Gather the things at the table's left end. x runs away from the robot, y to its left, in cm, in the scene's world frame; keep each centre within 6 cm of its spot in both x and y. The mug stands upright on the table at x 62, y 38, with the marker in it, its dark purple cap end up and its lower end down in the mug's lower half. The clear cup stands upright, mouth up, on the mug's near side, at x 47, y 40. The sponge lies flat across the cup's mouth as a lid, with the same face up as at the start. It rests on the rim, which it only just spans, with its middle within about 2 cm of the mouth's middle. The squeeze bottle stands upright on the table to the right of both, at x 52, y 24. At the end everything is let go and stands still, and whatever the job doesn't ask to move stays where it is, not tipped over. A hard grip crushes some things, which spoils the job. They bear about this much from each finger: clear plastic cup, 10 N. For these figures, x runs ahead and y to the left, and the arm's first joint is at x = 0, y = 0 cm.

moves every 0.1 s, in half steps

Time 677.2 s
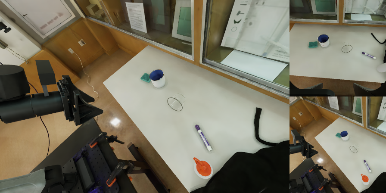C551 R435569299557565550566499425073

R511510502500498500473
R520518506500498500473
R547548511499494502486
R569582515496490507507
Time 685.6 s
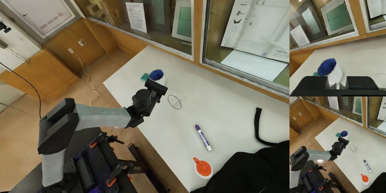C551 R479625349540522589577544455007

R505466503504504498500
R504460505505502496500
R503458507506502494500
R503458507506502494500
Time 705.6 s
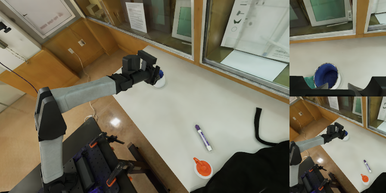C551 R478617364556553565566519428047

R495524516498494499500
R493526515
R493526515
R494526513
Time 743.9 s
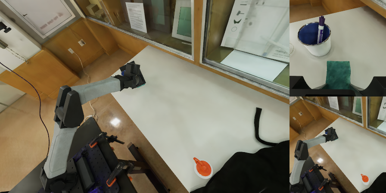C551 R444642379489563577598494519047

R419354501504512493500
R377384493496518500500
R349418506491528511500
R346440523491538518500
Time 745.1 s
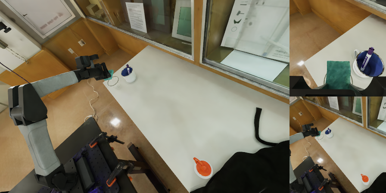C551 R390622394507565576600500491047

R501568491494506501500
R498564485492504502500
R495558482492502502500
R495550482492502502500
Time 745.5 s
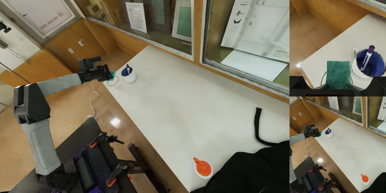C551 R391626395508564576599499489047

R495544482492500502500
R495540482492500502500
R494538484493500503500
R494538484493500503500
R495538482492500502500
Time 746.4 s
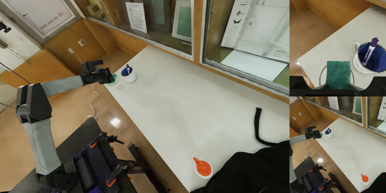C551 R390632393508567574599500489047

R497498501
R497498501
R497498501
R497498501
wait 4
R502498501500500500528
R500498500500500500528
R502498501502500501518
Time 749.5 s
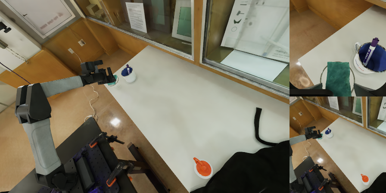C551 R390630393508566575599500489075

R505376518524500496500
R529382495523504498500
R552400471520508498500
R585436433513512501500
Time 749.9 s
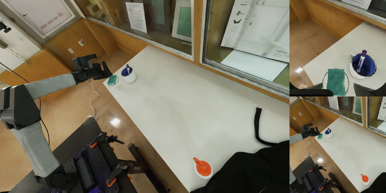C551 R392617393510558581599500488075

R612462410510518504500
R618484390506520506500
R610492383506518506500
R601494382507518504500
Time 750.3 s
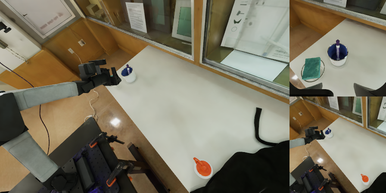C551 R414617372520556580596504473075

R599492385510518504500
R602490385512520500500
R603490383512522500500
R601490379511522498500
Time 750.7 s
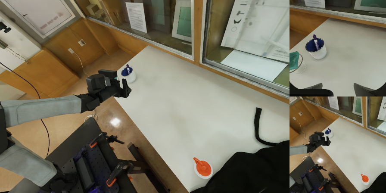C551 R433619351532553579591508458075

R598490380512524496500
R594490375512524493500
R591492373513524491500
R585492367511526490500
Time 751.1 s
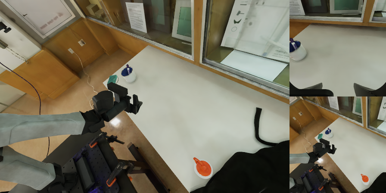C551 R448620331545548575583509444075

R578492362509528489500
R571492358509528487500
R567490358508528484500
R554516352505528489500
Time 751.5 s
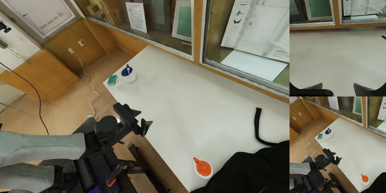C551 R463621303565540565568509427075

R545538348502530494500
R538540347503530492500
R534540346501530491500
R536532347501528487500
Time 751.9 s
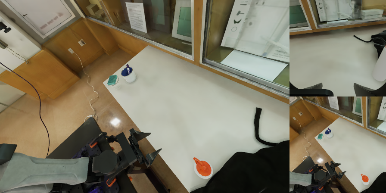C551 R472625275581531550550507414075

R542524352500526481500
R546524356498524480500
R548524362497524479500
R546526399495516485500
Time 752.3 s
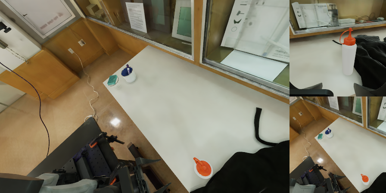C551 R478628252591521536536504407075

R549522431496510488500
R540512471495502490500
R530510493496498495500
R521504497495496497500
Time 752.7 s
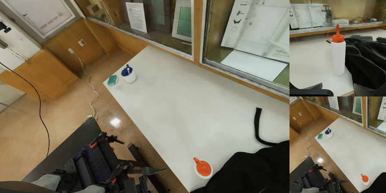C551 R482632244593518531531503405075

R520498498496498495500
R517500499496498495500
R515500498
R517498496
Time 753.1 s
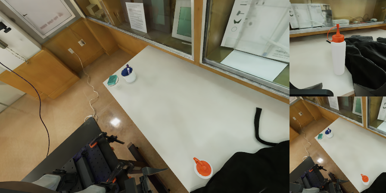C551 R483632244593518531531502405075

R517496496
R514498497
R507500500
hold
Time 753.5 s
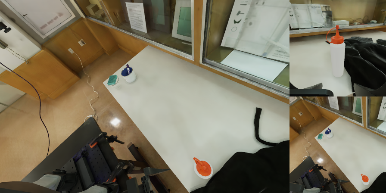C551 R485632244594517531531501405075

hold
hold
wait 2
R516498505
R532498509502500497500
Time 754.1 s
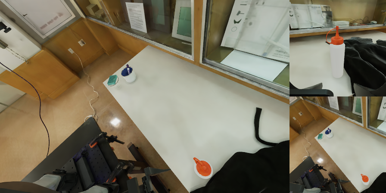C551 R486631244594516531532500405075

R566500523505498496500
R590510541510498499500
R601506546510500488500
R600500540510504478500
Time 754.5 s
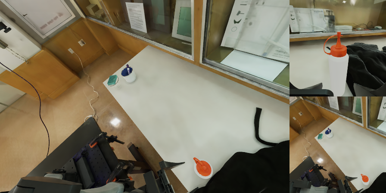C551 R502631250593508535536498407075

R583506529509508487500
R569510522508508498500
R553502517508508503500
R540500511506506502500
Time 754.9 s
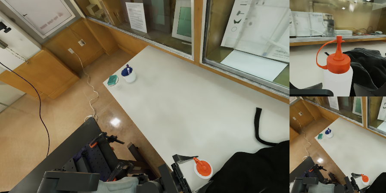C551 R514631254594502535535498406075

R523508508505506503500
R511514505506504506500
R504514505505504508500
R501510506504504505500
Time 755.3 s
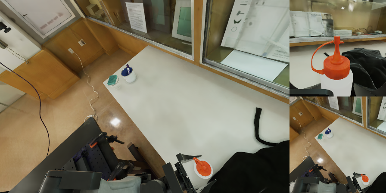C551 R516632254594503534534498406075

R501506506505504503500
R501504506505504503500
R501504503505504503500
R501504503
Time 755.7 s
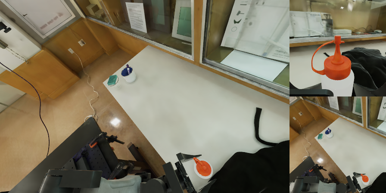C551 R516632255594503533533500406075

R500504500
hold
hold
hold
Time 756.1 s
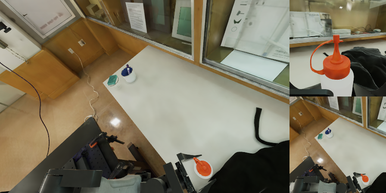C551 R516633255595503532532501405075

hold
R499502502499498502460
R499500502500498500460
R501498503498498499460
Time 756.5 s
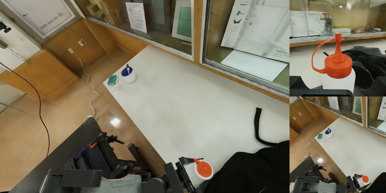C551 R516633255595504532532501405051

R502498501498498499460
R502498501498498499460
R500498500498498499460
R509458501499500490490
R517418499499500483490
R518394502498500477490
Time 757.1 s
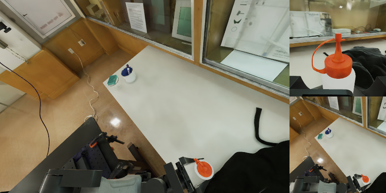C551 R516633255595504532532501405051

R518370505498500473490
R505364541500494474490
R486376579501490477490
R456412621501486487490
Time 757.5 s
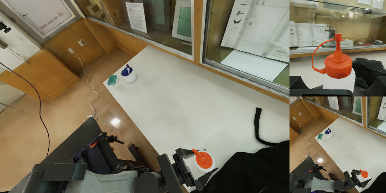C551 R518618260594494535535498406051

R431448641503484495490
R420474644502484501490
R420480636502486501490
R422474630503488499490
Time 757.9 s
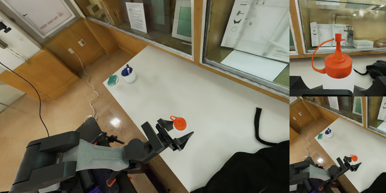C551 R504616291587496549549499413051

R423468629504490498490
R419466626504490498490
R416466624503490499490
R413466618504490500490
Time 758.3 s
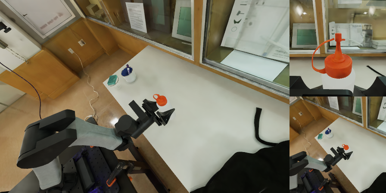C551 R490616317580497560560499420051

R410468616504490500490
R406470611504490500490
R401472610503490502490
R399476606503490502490
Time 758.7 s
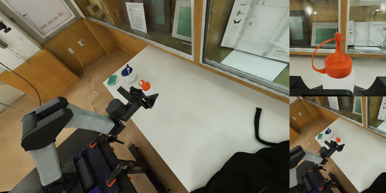C551 R472617340573499569569500427051

R397476605503490502490
R397490603501490503490
R398504604500490504490
R400498605501490503490
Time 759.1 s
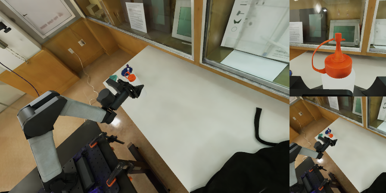C551 R451618360564502577577500436051

R403502604501492503490
R410508589502494501490
R420510577503496502490
R442530553502498501490
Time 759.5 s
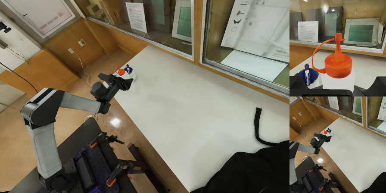C551 R433620377556503583583500444051

R463544536
R486554515
R500552500501506503490
R508534495
